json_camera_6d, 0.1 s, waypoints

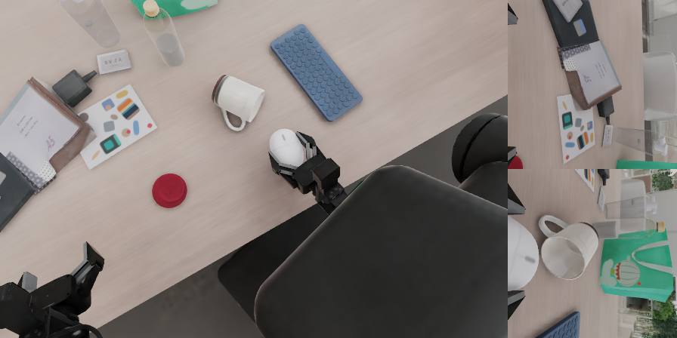R 74 -56 789, -57 -71 41, 80 -59 10, 74. L -357 158 608, -38 -61 69, 89 -45 10, 107. Camera 833, 0 -17 -99
{"right": {"position": [0.074, -0.056, 0.789], "rotation": [-0.163, -0.385, -0.908, 0.803, -0.586, 0.104], "gripper": 0.074}, "left": {"position": [-0.357, 0.158, 0.608], "rotation": [-0.249, -0.652, -0.717, 0.890, -0.446, 0.096], "gripper": 0.107}}

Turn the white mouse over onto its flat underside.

{"right": {"position": [0.074, -0.046, 0.784], "rotation": [-0.162, -0.382, -0.910, 0.803, -0.587, 0.103], "gripper": 0.034}, "left": {"position": [-0.357, 0.158, 0.608], "rotation": [-0.249, -0.652, -0.717, 0.890, -0.446, 0.096], "gripper": 0.107}}
